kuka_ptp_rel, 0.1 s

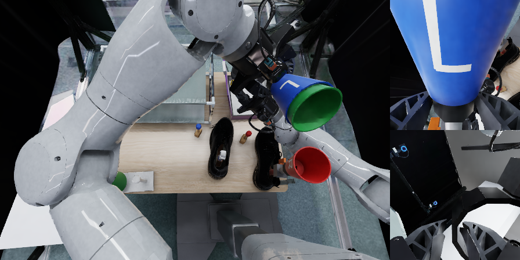R joints -60 -67 31 -69 -28 -43 -37, 489 64 313, 44 74 50, 28 -65 71, 23. L joints 11 -43 -30 -99 -24 -7 -79, 395 12 444, -5 -71 -70, -52 62 -59, 45. Camera 165 202 792, 32 0 -95, -1 -100 0

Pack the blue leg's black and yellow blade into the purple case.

R: PTP_REL {A1 0.02, A2 -0.04, A3 0.02, A4 0.26, A5 -0.23, A6 -0.24, A7 -0.15}
R: GRIP(0.0)
L: GRIP(0.0)
